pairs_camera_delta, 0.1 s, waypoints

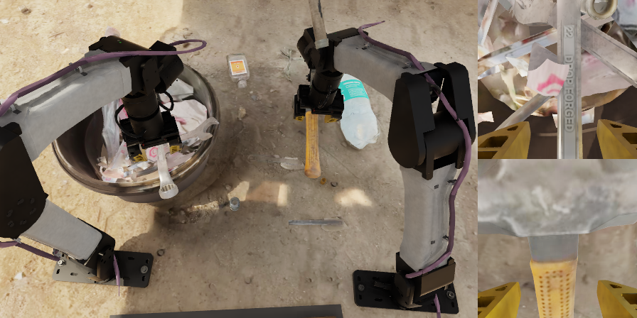R 190 -105 845, 2 44 90, 100 7 -6, 56. L -171 -14 703, -1 56 83, 94 -27 19, 48. Camera 734, -1 -48 -88

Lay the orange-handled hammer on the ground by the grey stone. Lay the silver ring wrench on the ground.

R: position x=-3 y=+11 z=+24 rotation rx=+1.4 ry=-0.3 rz=+0.5 grip=-1 | L: position x=+5 y=+2 z=+21 rotation rx=+3.4 ry=+1.5 rz=-0.5 grip=-1
